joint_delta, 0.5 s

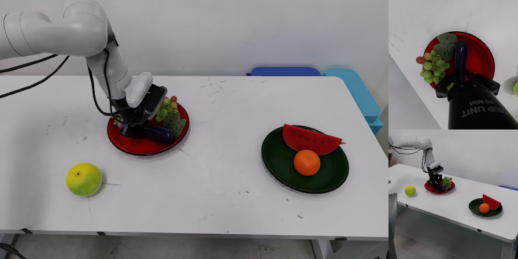R joints 34 43 167 -102 -81 -87 -32, 521 194 23, 21 2 -98, -98 -8 -21, 33. Camera 134 -190 611, 58 31 -75, 46 -89 -2

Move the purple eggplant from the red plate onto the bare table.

R532508513501529470509492
